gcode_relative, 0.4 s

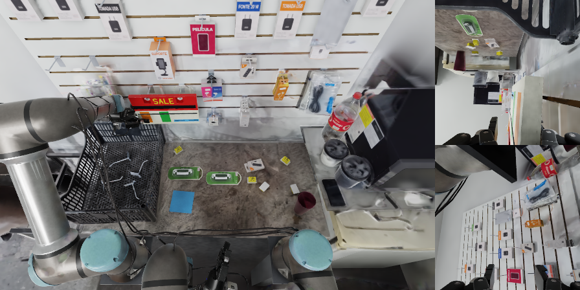R 42 -68 181, 74 -32 60, 64 3 -77, 52. L 600 300 308, 0 -99 -15, 100 1 -3, 45. Camera -128 -32 1162, 55 0 -83, 0 -100 0

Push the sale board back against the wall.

T1 G91 G1 X0.0 Y0.0 Z0.0 A0.0 B0.0 C0.0 S52.4
T2 G91 G1 X-0.5 Y19.5 Z3.6 A0.0 B0.0 C0.0 S44.4
